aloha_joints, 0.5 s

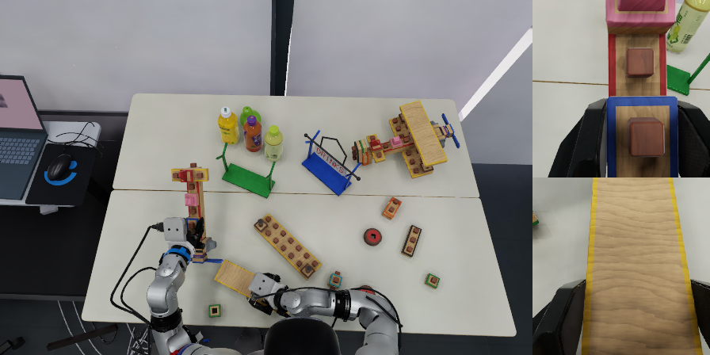R joints -50 -21 69 -19 61 44 -28, 199 97 43, 34 67 -66, 90 -44 2, 63. L joints -22 43 33 -22 -59 70 2, 346 252 181, 91 -16 -39, -9 -98 19, 31. Camera 41 49 1048, 44 2 -90, 2 -100 -2
[-0.379, 0.749, 0.572, -0.377, -1.030, 1.214, 0.040, 0.38, -0.875, -0.373, 1.211, -0.328, 1.059, 0.771, -0.496, 0.77]

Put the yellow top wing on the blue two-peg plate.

[-0.479, 0.833, 0.540, -0.406, -1.226, 1.416, 0.078, 0.20, -0.897, -0.552, 0.976, -0.619, 1.368, 0.905, -0.687, 0.59]
